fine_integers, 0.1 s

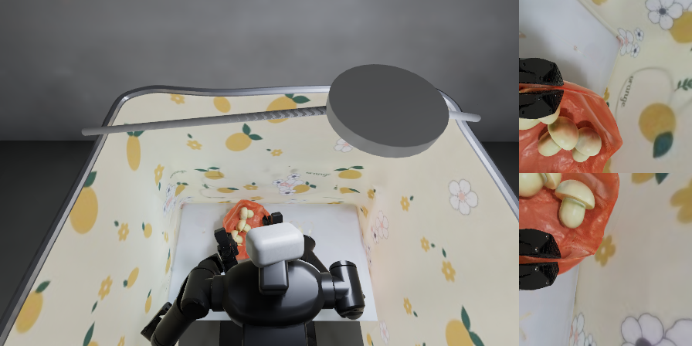R 420 0 137, 78 23 -58, 21 -97 -10, 3. L 314 201 181, 73 19 -66, 32 -94 8, 3. Camera -134 38 1452, 53 0 -85, -2 -100 -1
41953,-3,13699,-26326,-2141,-13334,255,31380,20129,18116,-27572,-5137,-12703,293

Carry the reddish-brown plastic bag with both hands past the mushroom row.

42415,3717,13782,-26006,-3009,-13110,0,30456,23222,18102,-27078,-5954,-12533,0
